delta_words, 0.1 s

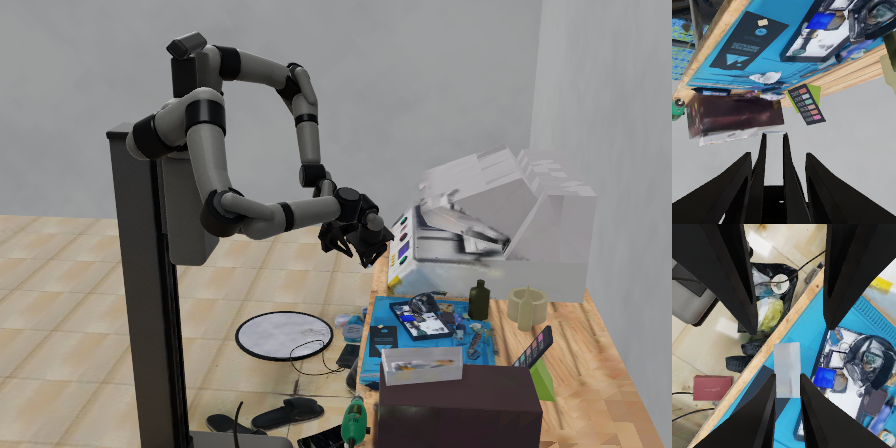R 78 722 1703, -4 92 39, 84 -18 52, 15. L 50 708 1746, 55 56 -62, 81 -18 56, 35. Camera 889, 0 34 94, 100 0 0

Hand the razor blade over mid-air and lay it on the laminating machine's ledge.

R right 0 close 6 L right 2 down 7 near 6 tipaway 0
